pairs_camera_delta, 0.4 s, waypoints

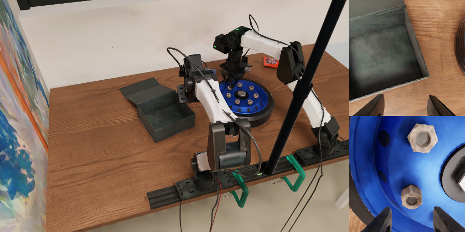R 258 -150 1289, 1 72 70, 53 59 -61, 37. L 53 -73 1065, -13 13 98, 98 -14 14, 38. Camera 912, 0 -71 -70

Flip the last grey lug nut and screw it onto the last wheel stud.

R: position x=+33 y=-11 z=-48 rotation rx=-0.9 ry=+0.0 rz=-1.3 grip=+1 | L: position x=+0 y=+0 z=+0 rotation rx=+0.1 ry=+0.0 rz=+0.0 grip=+1
